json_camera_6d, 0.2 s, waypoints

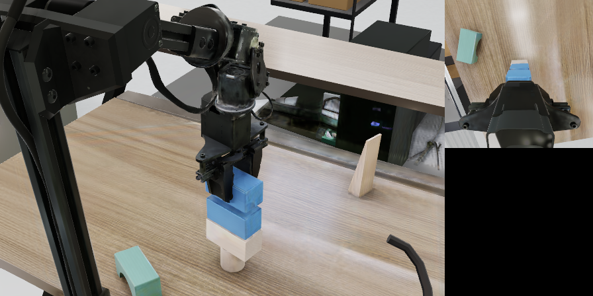R 12 37 675, 0 85 52, 69 -38 62, 27. Camera 502, 0 -85 -52
{"arm": {"position": [0.012, 0.037, 0.675], "rotation": [-0.722, -0.366, 0.587, 0.692, -0.376, 0.616], "gripper": 0.027}}

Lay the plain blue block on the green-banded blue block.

{"arm": {"position": [0.010, 0.041, 0.679], "rotation": [-0.733, -0.356, 0.580, 0.680, -0.387, 0.622], "gripper": 0.016}}
